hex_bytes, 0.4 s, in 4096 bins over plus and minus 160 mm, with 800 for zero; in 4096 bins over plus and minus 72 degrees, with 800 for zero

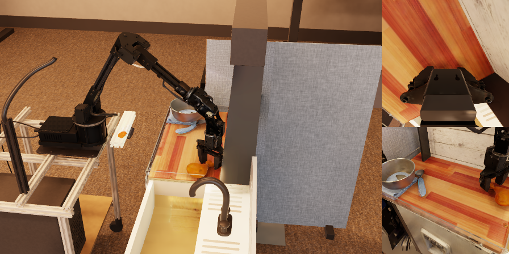R 56 741 1009, 2 100 -1, 76 -2 -65, 42. Camera 761, 0 53 85, 100 0 0

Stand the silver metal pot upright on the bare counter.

7ED8098317F38027FAFFF
